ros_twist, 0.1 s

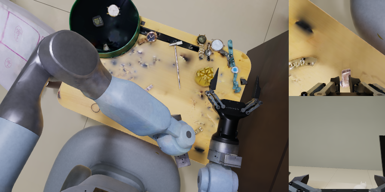R 475 -188 350, 98 19 3, 19 -98 1, 103. L 250 -135 45, 0 -12 -99, -58 81 -9, 16. Camera 293 9 1056, 4 1 -100, 37 -93 1

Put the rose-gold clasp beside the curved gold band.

right_twist: {linear: {x: 0.000, y: 0.000, z: 0.000}, angular: {x: 0.00, y: 0.00, z: 0.00}}
right_gripper: {position: 0.103}
left_twist: {linear: {x: -0.016, y: -0.041, z: -0.035}, angular: {x: -0.13, y: 0.03, z: -0.04}}
left_gripper: {position: 0.002}
